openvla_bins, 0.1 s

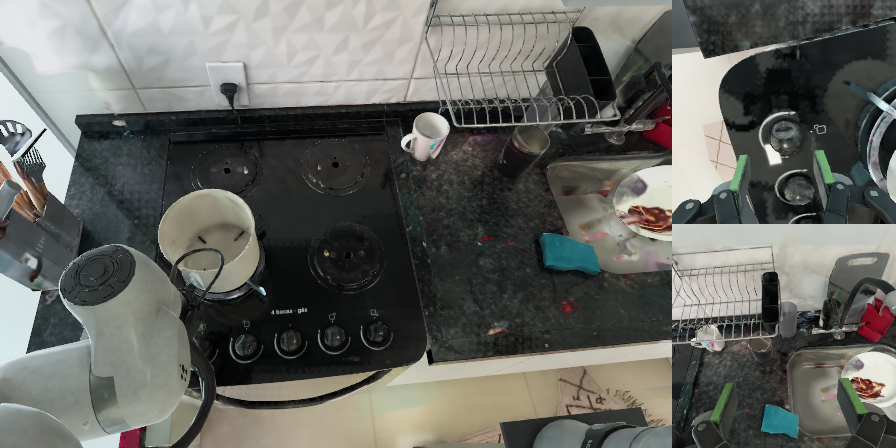R 567 -117 473, -12 -47 87, 99 -5 11, 85. L -246 207 690, -5 47 88, 6 -88 47, 55. Camera 776, 5 -47 -88

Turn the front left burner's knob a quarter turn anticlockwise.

128 128 128 128 128 128 253 128 129 130 128 128 128 184
